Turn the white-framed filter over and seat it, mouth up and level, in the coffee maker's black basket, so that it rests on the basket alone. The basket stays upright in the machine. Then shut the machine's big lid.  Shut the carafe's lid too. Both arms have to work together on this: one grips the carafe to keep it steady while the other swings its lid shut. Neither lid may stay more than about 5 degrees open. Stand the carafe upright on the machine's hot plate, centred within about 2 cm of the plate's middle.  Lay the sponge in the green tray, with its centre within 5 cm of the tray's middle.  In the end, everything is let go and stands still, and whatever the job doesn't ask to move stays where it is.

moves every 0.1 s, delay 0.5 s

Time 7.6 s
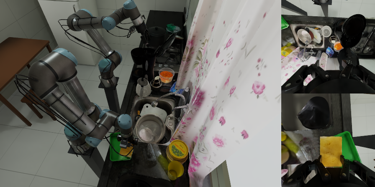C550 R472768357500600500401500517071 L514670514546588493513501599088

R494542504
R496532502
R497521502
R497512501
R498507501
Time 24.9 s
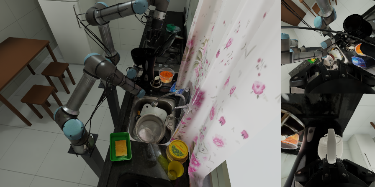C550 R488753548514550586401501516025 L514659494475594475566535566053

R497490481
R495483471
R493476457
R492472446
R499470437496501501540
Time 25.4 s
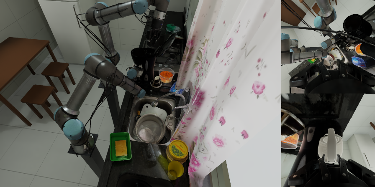C550 R488753548513550586401501515049 L514659494475594475566535566053

R507469432491501501540
R524471430483502503540
R538473429475502505540
R551480436470503506529
R560486442467504506515
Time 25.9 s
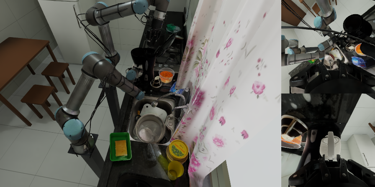C550 R487749538513550586401501515049 L514659494475594475566535566053

R565499461469504506500
R568510478472504505500
R570523496475504505500
R571534510478504505500
R570542518479504505500
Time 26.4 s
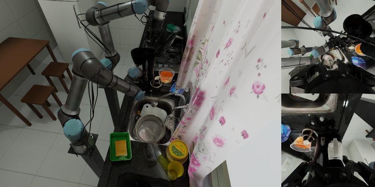C550 R496742518513565575401500517088 L514659494475594475566535566053

R569545524481504504500
R559548526484503503500
R550549527487503503500
R536549526491502502500
R524548525494502501500
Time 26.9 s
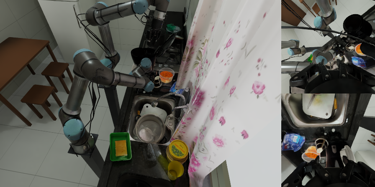C550 R516745513511584553402500521088 L514659494475594475566535566053

R514540520496501501500
R508533516
R504522511
R502514507
R501507504
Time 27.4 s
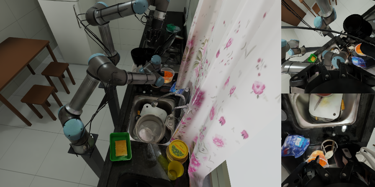C550 R534759520509592538403500524088 L514659494475594475566535566053

R500504502
R500502501
hold
hold
hold
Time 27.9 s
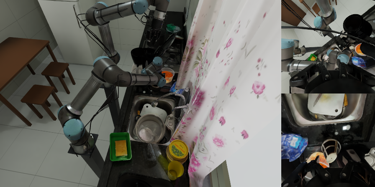C550 R536768525509593536403500524088 L514659494475594475566535566053

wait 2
R499500501
R499501502
R499506506
R499511509501501499500
R500517512
R501521513
R502521511
R502519509
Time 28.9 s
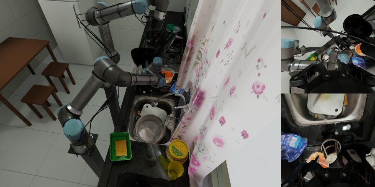C550 R536769525509593536403500524088 L514659494475594475566535566053

R502513506500500500460
R501508504500500500460
R501504502500500500460
R501502502
R500501501500500500460
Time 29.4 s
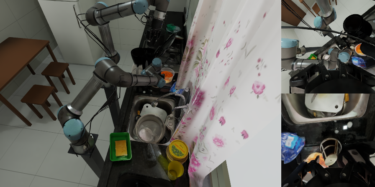C550 R536774528510593536403500525088 L514659494475594475566535566053

R500501501500500500460
R499497499500500500460
R498494497500500500460
R495483491
R491472485
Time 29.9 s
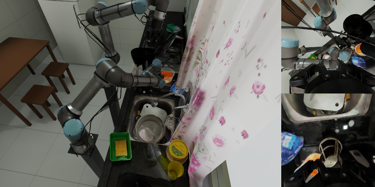C550 R537777530510593536403500525063 L514659494475594475566535566053

R488460479
R486452473500500500460
R487455475500500500460
R488461477500500500460
R491472484
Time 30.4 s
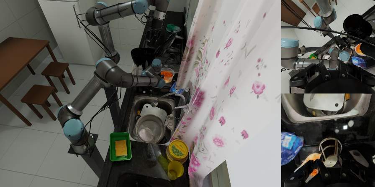C550 R536776529510593536403500525062 L514659494475594475566535566053

R495482490
R497489494
R499493497
R500495498
R500495499
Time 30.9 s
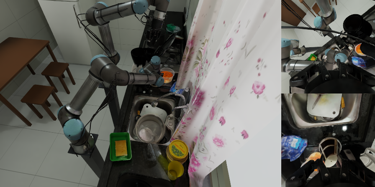C550 R532764522510593536403500525060 L514659494475594475566535566053

R500496499
R500497500
hold
hold
hold
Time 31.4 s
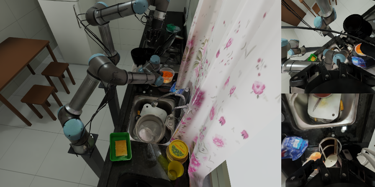C550 R531761521510593536403500525060 L514659494475594475566535566053

hold
hold
R495497494504504502490 L500501500499501500500
R490494488508509505490
R478484472518522511490 L501502501498504500500
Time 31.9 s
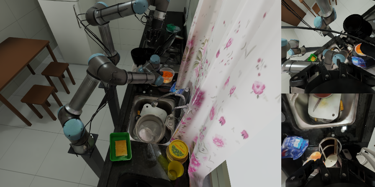C550 R531760520510593536403500525060 L514659494475594475566535566053

R468475459527533516490 L501503501497506499500
R458466445536544521490 L502504502496508499500
R451460435542551524490 L502504502496509499500
R449456434545555528490 L502504503496510499500
R450455435547556532490 L502504503496510500500
R458455447548554537490 L501504503495510500500
R467457458549551541490 L501504503495510500500
R476458469550548544490 L502504503495510500500
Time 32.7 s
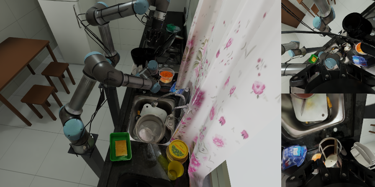C550 R525755512510585552414482547060 L514659494475593474569536562053

R483460477551545547490 L502504503495511499500
R488461482553544549490 L502504503495511499500
R491463484555545551490 L502504503495511499500
R492462485557546553490 L502504503495510499500
R493461485559547555490 L502504503495510500500
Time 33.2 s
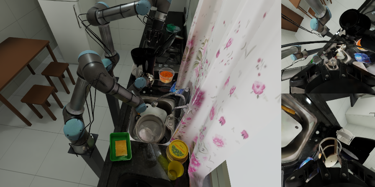C550 R513742495525558577463432563059 L515661495472592472575539553053

R493460485562546558490 L501504503495510500500
R493458485566545560490 L501504503496510500500
R494458487571536563490 L501504503496511499500
R494458488576527564490 L502503503496511499500
R495459491581516563490 L502503503495511499500
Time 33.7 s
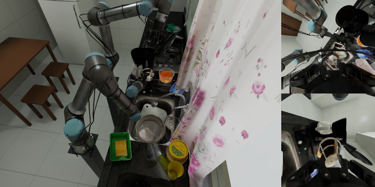C550 R510732490540534585517406529059 L516662496469591471581541542053

R495460493586506561490 L502503503495510499500
R496461495591499559490 L502504503495510500500
R497462496595493557490 L502504503495510500500
R497464496596489555490 L499509501496509500500
R497465496596487552490 L497513499496508500500
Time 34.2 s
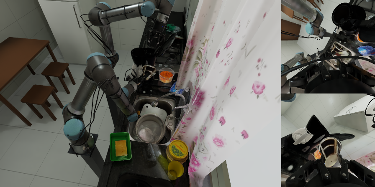C550 R509723487558515580559424473059 L516664497467589470585542531053

R496470496587486546490 L492523494497506500500
R496475496577487539490 L488532491498504500500
R496481496560489530490 L484537487499503499500
R496488497543491521490 L482540485
R497494497526494512490 L484535487
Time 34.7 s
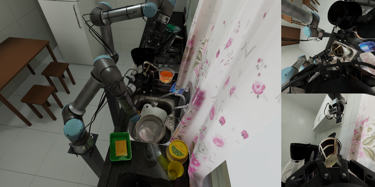C550 R509714486562488578577486437059 L516665498464588469588543520053

R498498498514496506490 L486529489
R499500499507498503490 L491520493
R500501500503499502490 L494512495
L497506497
L498502498
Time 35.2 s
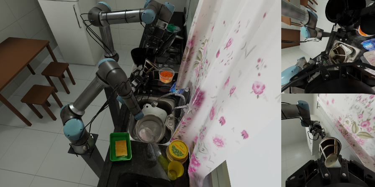C550 R508707486563461567576549457059 L513674495462587469589544515053

hold
hold
hold
hold
hold
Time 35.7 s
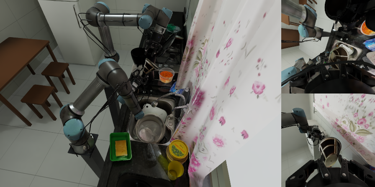C550 R508706485563457565574556464059 L510681493463587469589543515053

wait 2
L499502499
L498505498
L496510495500499501500
L494515493
L492518491
L491520490
L492517492
L494514494
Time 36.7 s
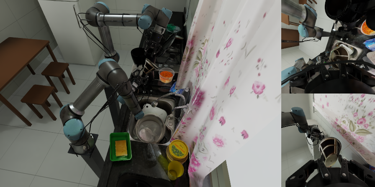C550 R508707485564458565574556463059 L510681493463588469589543515053

L496510496501499500460
L498506498501500500460
L499504499501500500460
L499502500
L500501500500500500460
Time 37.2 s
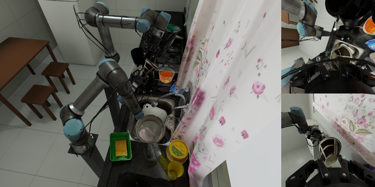C550 R508707485564458565574556463059 L508686490462587469589544515053

L500501500500500500474
L500500500500500500488
L500500500500500500487
L500500500500500500493
L500500500500500500495
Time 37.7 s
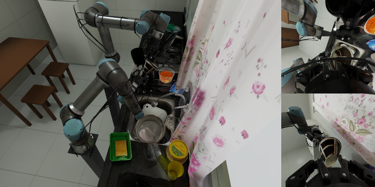C550 R508707485564458565574556463059 L507688489462587469589544516020

L500500500500500500495
R500500500500500500531 L500500500500500500495
R500500500500500500531
R500500500500500500531
R500500500500500500531
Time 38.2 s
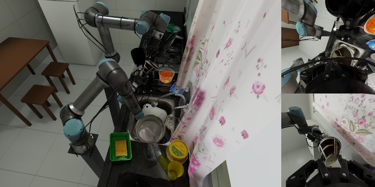C550 R508707485564458565574556464058 L507688489462588469589544516006

R497502497500500500528
R494504494500500500512
R487508486495502497500 L502496501
R480512479490503495500 L505492503
R473514471477508490500 L511484507501498500495
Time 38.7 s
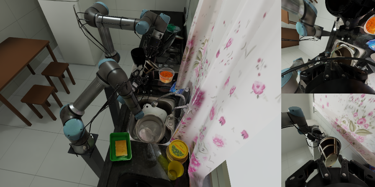C550 R508707485564458565574556464068 L507688489462588469589544516006

R469515465466511485500 L516477511502497500495
R466514461457514481500 L514478521507489498495
R465513460451516479500 L511481528512482496495
R469511465456514481500 L501490539519470494495
R474509471463512484500 L493497547525461491495
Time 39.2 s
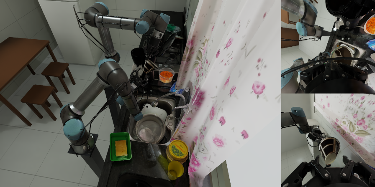C550 R505708483564459565575553461088 L507687490462587470589544516006

R482506480475508489500 L487503552530454490495
R489504488484504493500 L483507556532449489495
R494502493491502496500 L481509557534447488495
R497501497496501498500 L480509558534446487495
R498501498 L480509559535446487495
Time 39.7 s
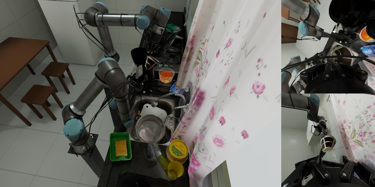C550 R496712472567476570574518435088 L510682496469591473586539532006

R499500499 L479509559535446487495
L479509560535446487495
L478509560535446487495
L480510560532451488495
L481512559529456489495
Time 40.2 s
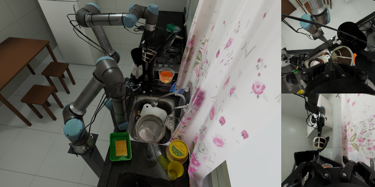C550 R493714468569482570571500429088 L505683512488599495559512580006

L485516557522468492495
L488520555515477494495
L491527546509486496495
L494533537505492498495
L496532524503496499495
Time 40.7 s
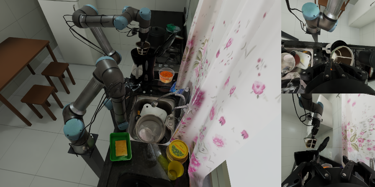C550 R492714467570482570571499429088 L498687530494596526507474596006

L498529515
L499521508
L499513504
L500507502
L500503501
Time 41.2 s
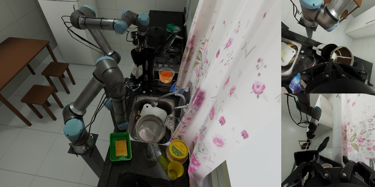C550 R492714467570482570571500429088 L495693545492591540483460590005

hold
hold
hold
hold
L500505500
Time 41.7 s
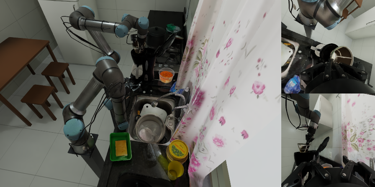C550 R492713467570482570571500429088 L495699548491591541482459589005

L500510500
L500521500
L500531500499501500495
L500535500
L500537500
L500531500
L500525500
L500517500
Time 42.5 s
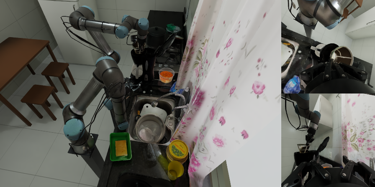C550 R492714467570482570571500429088 L495702548492591541482459589005

L500510500
L500505500500500500516
L500503499500500500516
L500501499500500500516
L500501499500500500516
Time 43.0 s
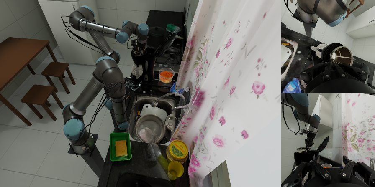C550 R492714467570482570571500429088 L495711548492591540483459590005

L500497498500500500511
L501493496
L501483492
L502473488
L503461484
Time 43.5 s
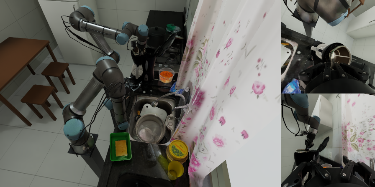C550 R492714467570482570571500429088 L495713548492591540483459590016

L504453480
L504454481
L503459482
L502471487
L501481492
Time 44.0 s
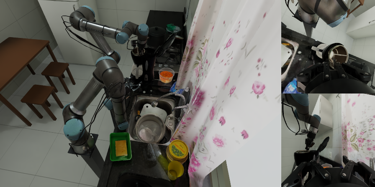C550 R492714467570482570571500429088 L495710546492591540483459590022

L501489496
L501494498
L501497499
hold
hold
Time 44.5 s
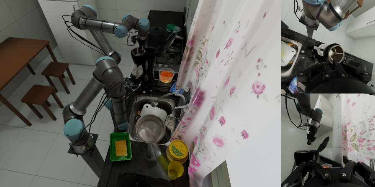C550 R492714467570482570571500429088 L496698541492591540483459590022

hold
hold
hold
hold
L506498494503501500479
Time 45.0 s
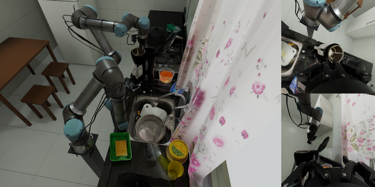C550 R492714467570482570571500429088 L496696540492591540483459590022

L512495489507502500479
L529487474515505501479
L543481461523507502490
L558476451530510504488
L569473444535513505500
L581477448538518508500
L590481455539523511500
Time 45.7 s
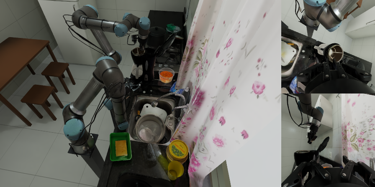C550 R492714467570482570571500429088 L497696539492590542483457589017

L599489467539528516500
L605495476538531520500
L608501487536532521500
L608505494534531522500
L598509509527525518500
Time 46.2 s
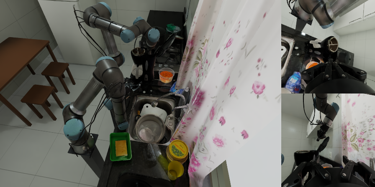C550 R492714467570482570571500429088 L515689526494573568495432573000

L588512523521520515500
L566511540514513510500
L548509554508507506500
L525502558504503502500
L507496558501500499500
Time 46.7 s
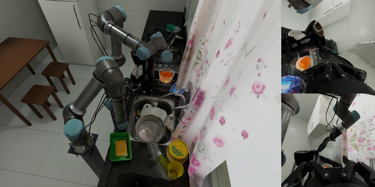C550 R492714467570482570571500429088 L545687520508542590528412538000

L488487546498495493500
L473478535496492489500
L459472525493486482500
L449469518491482477500
L441469515489480475500
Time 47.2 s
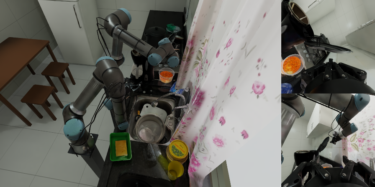C550 R492714467570482570571500429088 L564690531517530594541411521000

L435470513487478475500
L431476512486481480500
L428481511484484486500
L426490511483487492500
L425497510483490495500
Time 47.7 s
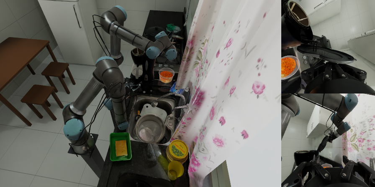C550 R492714467570482570571500429088 L556684541512533594527408529000

L426506510482491497500
L427514510482493499500
L429523510482494499500
L431529509482495499500
L435537509483496499500
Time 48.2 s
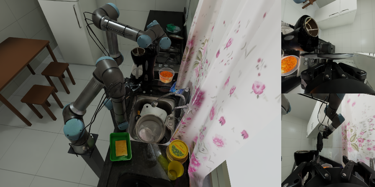C550 R492714467570482570571500429088 L536677545502545589502411545000

L439543508483496499500
L446547507484497499500
L452550506485498499500
L460548505487498499500
L467546504488498499500
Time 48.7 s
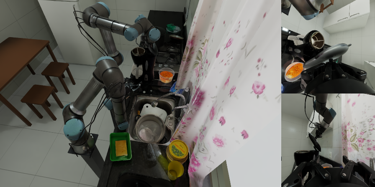C550 R492714467570482570571500429088 L514681548496561579497421561000

L476538503491499499500
L482530503493499499500
L489520502495499500500
L493512501497499500500
L496507501
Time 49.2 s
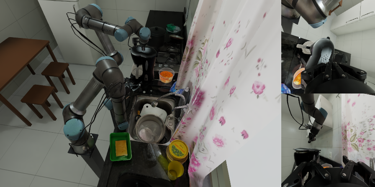C550 R492714467570482570571500429088 L499695550495573568494432573000

L498503501
L499502501
hold
L499495497
L498489494
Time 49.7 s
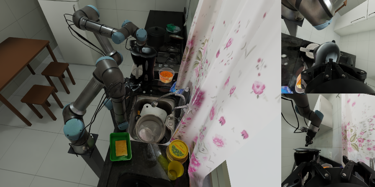C550 R492714467570482570571500429088 L493703550494578563493437577000

L497473483500501500540
L496459473500501500540
L494444458500501500540
L492434447500501500540
L490429440500501500540
L489427435501501500540
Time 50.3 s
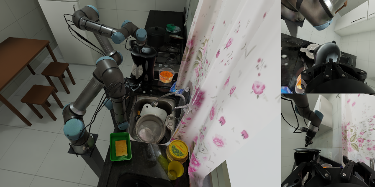C550 R492714467570482570571500429088 L493703550494578562492437578000

L490437444501501500540
L491447453501500500540
L494464468500500500540
L496478480500500500529
L498488489500500500514
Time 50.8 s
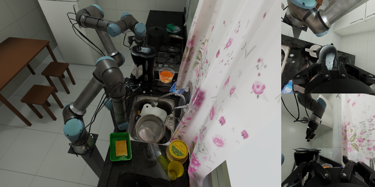C550 R492714467570482570571500429088 L491687537494578562493438578041

L499494494500500500507
L500497497500500500505
L500498498
hold
hold
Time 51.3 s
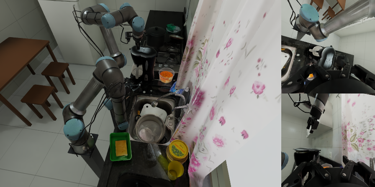C550 R492714467570482570571500429088 L489673525495578562493437578082

hold
hold
hold
hold
hold
